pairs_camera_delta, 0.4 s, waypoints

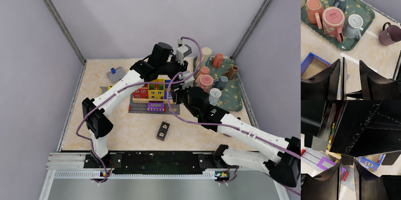R 115 -49 741, -41 -62 67, 91 -34 24, 19. L 168 -115 711, 88 -6 48, 40 63 -66, 30. Camera 863, -3 -50 -87

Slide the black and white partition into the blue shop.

R: position x=+0 y=+0 z=+0 rotation rx=+0.1 ry=+0.0 rz=+0.1 grip=-19 | L: position x=-6 y=+1 z=+10 rotation rx=-0.5 ry=-1.3 rz=+0.8 grip=+1
